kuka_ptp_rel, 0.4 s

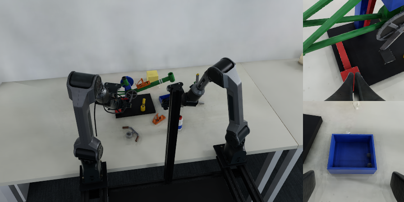R joints 37 109 -37 38 -28 -17, 361 -113 43, 72 16 -67, 20 -98 -1, 94. L joints -22 94 -32 2 -10 -3, 337 171 83, 63 -23 -75, -34 -94 0, 0. Camera -688 184 1000, 74 -13 -66, -16 -99 2

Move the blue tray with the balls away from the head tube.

R: PTP_REL {A1 -1.15, A2 5.89, A3 -4.17, A4 -3.56, A5 -1.10, A6 2.79}
R: GRIP(94.1)
